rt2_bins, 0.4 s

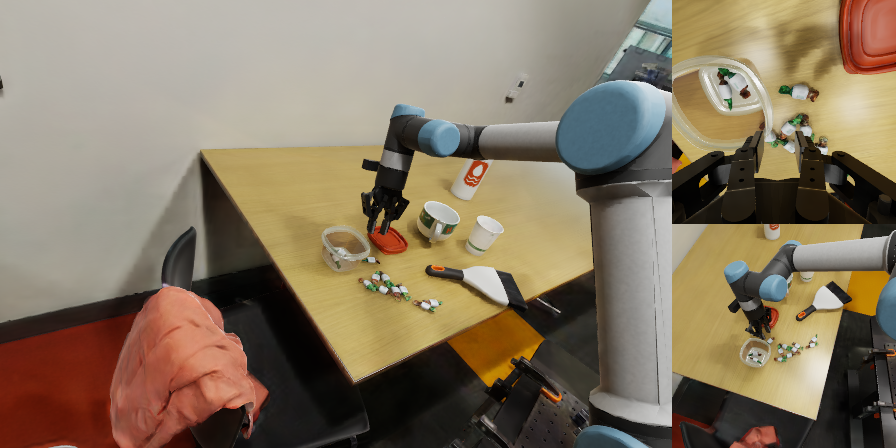R 646 -148 121, -26 21 -94, -48 -87 -6, 30. Camera 296 644 661, 42 -71 -56, -71 -64 29

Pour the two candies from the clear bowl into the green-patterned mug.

0 127 131 126 135 138 122 166
